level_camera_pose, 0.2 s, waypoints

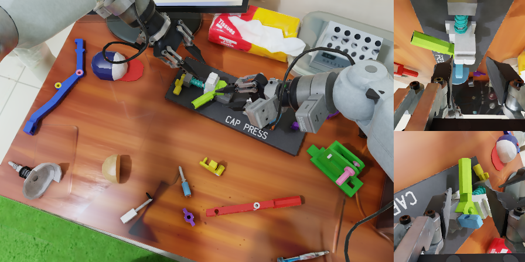R 57 756 319, -76 61 22, -40 -71 58, 36. L 5 751 391, 64 71 -29, 42 0 91, 35. Camera 842, 0 95 31, 100 0 0
R514689330424561522460429558036 L501688348564571471542500591035

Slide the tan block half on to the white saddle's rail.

R514689330424561522460429558037 L501688347564571470542501591035
